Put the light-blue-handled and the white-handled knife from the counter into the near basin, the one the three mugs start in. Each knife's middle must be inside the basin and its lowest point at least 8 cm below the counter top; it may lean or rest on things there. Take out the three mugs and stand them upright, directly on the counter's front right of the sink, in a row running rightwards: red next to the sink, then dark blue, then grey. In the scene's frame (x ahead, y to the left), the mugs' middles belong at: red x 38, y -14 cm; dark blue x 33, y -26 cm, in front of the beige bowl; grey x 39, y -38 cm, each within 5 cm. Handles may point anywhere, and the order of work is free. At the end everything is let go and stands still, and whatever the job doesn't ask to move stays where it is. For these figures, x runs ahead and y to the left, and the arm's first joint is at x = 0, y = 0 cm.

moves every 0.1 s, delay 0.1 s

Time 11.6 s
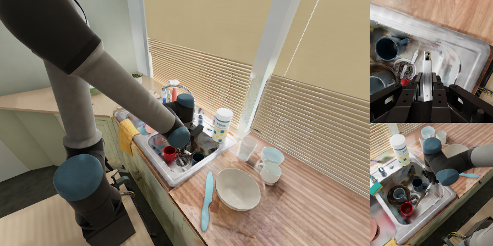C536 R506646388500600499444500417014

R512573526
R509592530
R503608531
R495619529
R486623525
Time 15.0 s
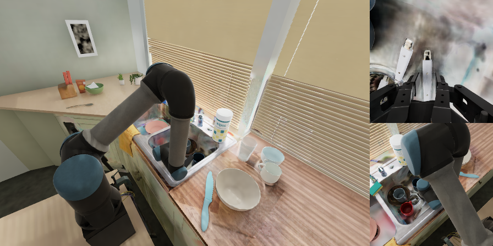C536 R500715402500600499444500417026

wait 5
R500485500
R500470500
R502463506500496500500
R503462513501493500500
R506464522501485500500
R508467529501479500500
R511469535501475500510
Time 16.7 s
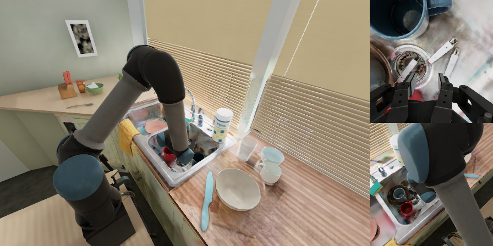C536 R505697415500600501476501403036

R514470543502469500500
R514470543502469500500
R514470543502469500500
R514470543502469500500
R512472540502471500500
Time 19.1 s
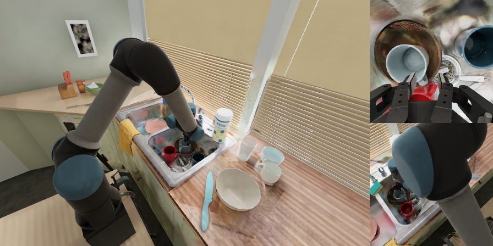C536 R513683439498600505534505406036

R502520506
R501521504
R500524504
R500525503
R500521503
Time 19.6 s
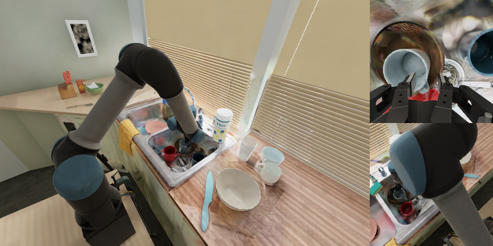C536 R514689441498600505533505406036

R499521502
R499521501
R498522500
R498524500
R498517500
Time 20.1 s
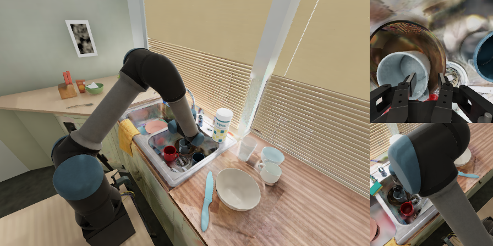C536 R514695441498600505533505406036

R498510500
R498505500499500500464
R498503500499500500464
R498503500499500500464
R498503500
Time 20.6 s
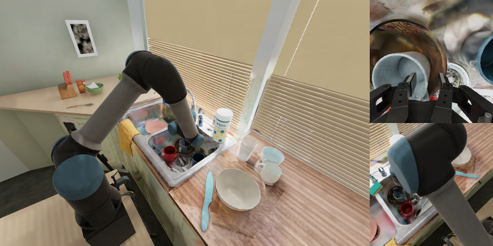C536 R514697442498600505533505406029

R498503499500500500478
R498503499500500500492
R498503499500500500492
R498503499500500500492
R498503499
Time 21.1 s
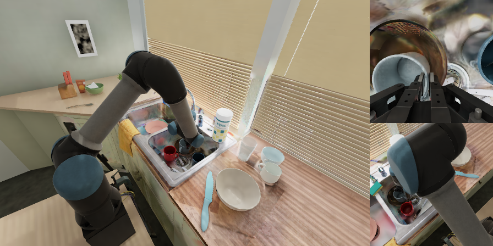C536 R514697442499600505533505406008

R498503498
R498503498
R498503498
R498492498
R498482498
R497465494500501500492
R497450490500502500492
R498440478500509500492
R499433467500515500492
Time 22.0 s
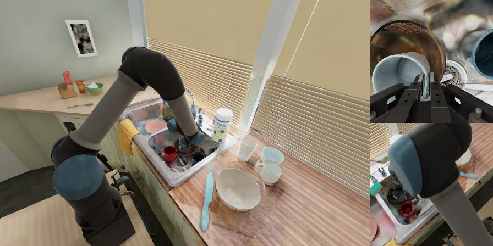C536 R514691441499600505533505406008

R501434452500521500492
R503437439500524500492
R505441430500526500492
R504456443500520500492
R505458439500520500492
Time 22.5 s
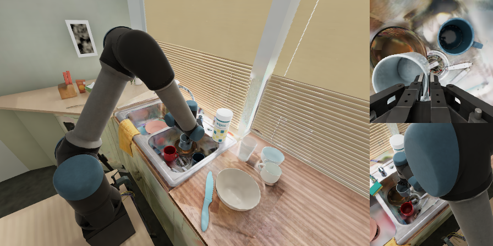C536 R514672427500600505513505401008

R505459436500521500492
R506455429500523500492
R506452423500525500492
R504462440500520500492
R504462438500520500492
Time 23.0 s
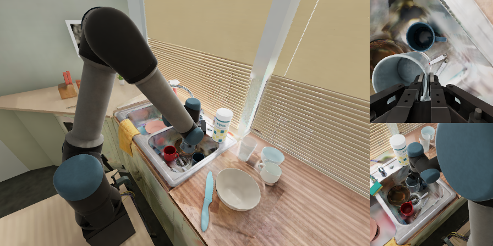C536 R516659408500600505490505401008

R504461436500521500492
R505456429500523500492
R506453423500525500492
R504463439500520500492
R504462438500520500492
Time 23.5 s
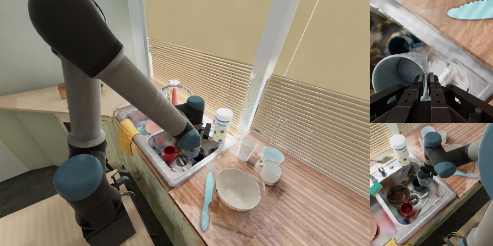C536 R517646388501600504468505405008

R504461436500521500492
R504456429500523500492
R505453423500525500492
R503463440500520500492
R503462438500520500492
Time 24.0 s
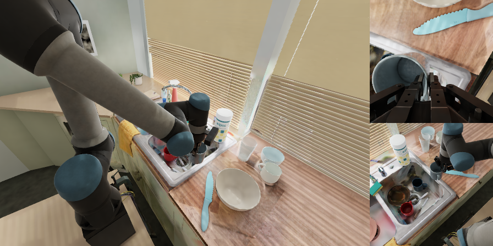C536 R519634368502600504448505415008

R503461436500521500492
R504457430500523500492
R505453424500525500492
R504463440500520499492
R504461438500520499492
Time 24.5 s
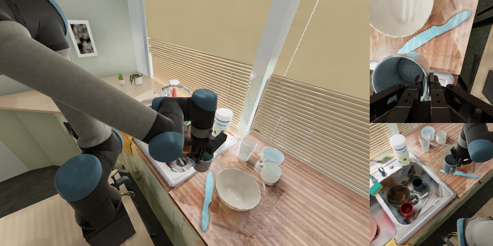C536 R521622349503600503430504429008

R505460436500521499492
R506455430500523500492
R506452424500525500492
R505462440500520500492
R505460438500520499492
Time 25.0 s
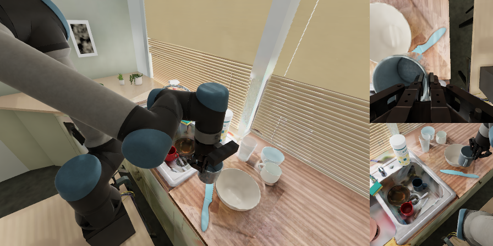C536 R522609329503600503416504446008

R504463442500519499492
R504462441500519499492
R503471455500515499492
R502479469500510500492
R501487482500506500492
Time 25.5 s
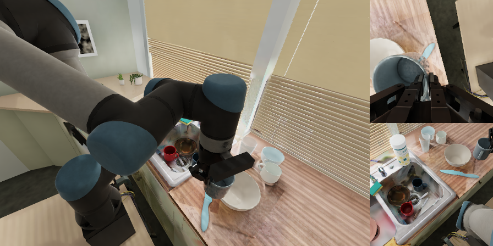C536 R523599312504600502407504463008

R501493491500503500492
R501496495
R501498497
R501498498
hold
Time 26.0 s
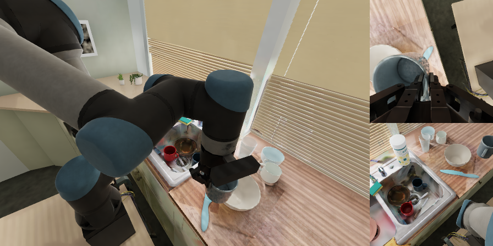C536 R524597309504600502406504467008

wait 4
R505505499
R519518493
R538538484
R557562476499500499492
R571586471
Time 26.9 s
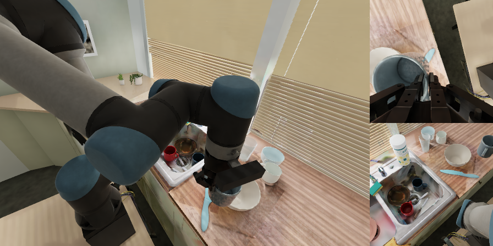C536 R528600307504600502406504467008

R577607469
R560588477
R554596480
R546598484
R539596487
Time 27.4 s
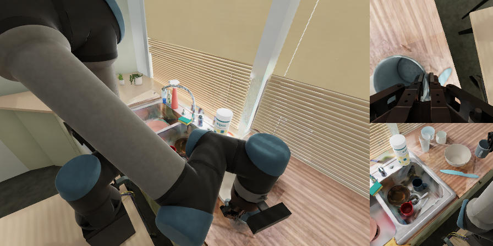C536 R547627298505600501406505467008

R530581491
R519557495
R511535498
R505519499
R502510500
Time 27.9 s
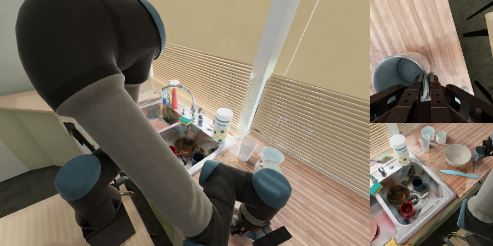C536 R556648295505600501406505467008

R501504501
hold
R499498501
R499497500
R499497500
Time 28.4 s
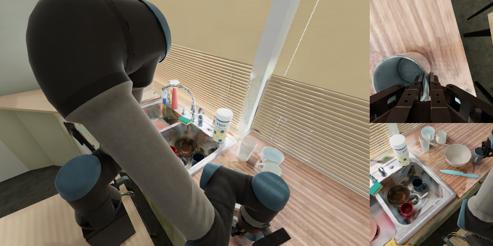C536 R556651296505600501406505467008

R499497500
R499497500
hold
hold
hold
hold
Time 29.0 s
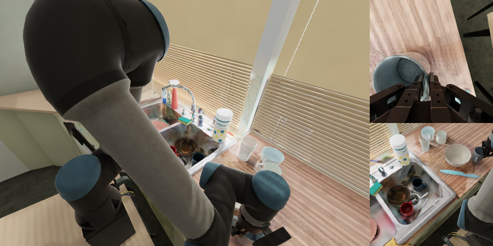C536 R556650296505600501406505467008

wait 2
R500506501499500499492
R500510503
R500514503
R500518503
R500513503
R500508502
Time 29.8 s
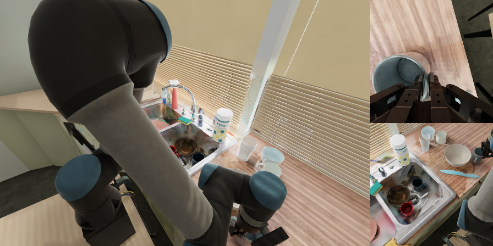C536 R556652296506600500406506467008

R500505502499500500529
R500503502499500500529
R500502501499500500529
R499502501500500500529
R499502501500500501519
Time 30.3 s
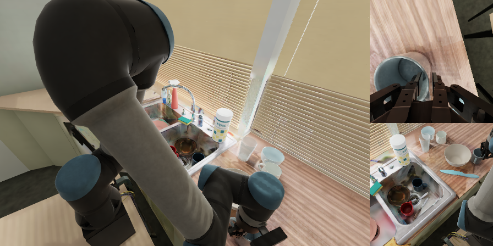C536 R556653296506600499406506467025

R499502501
R499502501
hold
hold
hold
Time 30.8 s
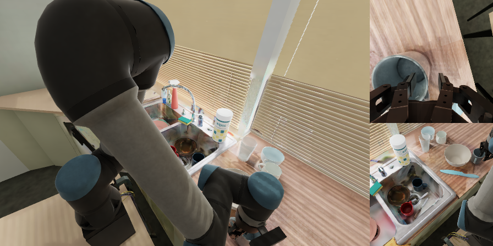C536 R556654296505600499406505467036

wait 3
R501484500
R501469500
R484456508500507499500
R468447516500513499500
R453446523500520499514
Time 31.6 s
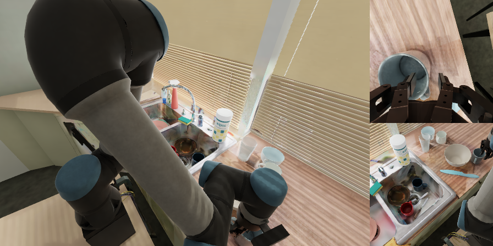C536 R555648297505600499405505468036

R443448529500525500514
R454462524500520500514
R467475517500514500514
R480487510500508500500
R489494505500504500500
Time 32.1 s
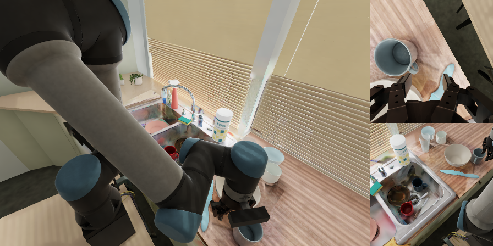C536 R543635303505600498401505488050

R494497503
R496499502
R497500501
hold
hold
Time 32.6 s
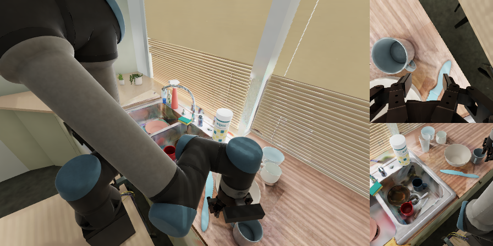C536 R541633304505600498401505490050

hold
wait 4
R500510503500503500500
R494536511501509501500
R485566522502518503500
R472591533503525504500
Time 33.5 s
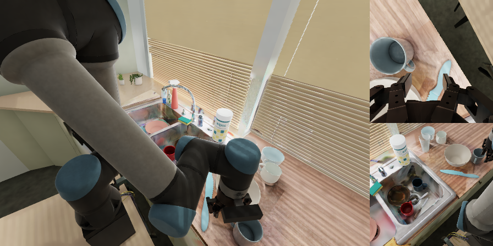C536 R540636305505600498400505493050

R463599538503528505500
R462585535502525505500
R470560526501518504500
R480536517501512503500
R488519510500506501500
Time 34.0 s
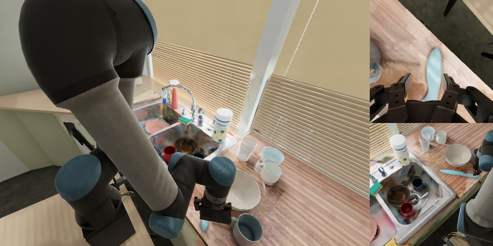C536 R532661314501600500402501517050

R494509505500503501500
R496504503
R498502502
R499501501
hold
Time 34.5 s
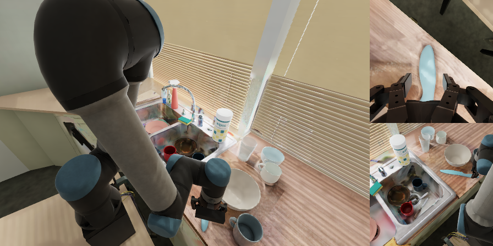C536 R529665316500600500402500521050

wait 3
R501503499
R501507498
R501511497
R502514497
R502515497
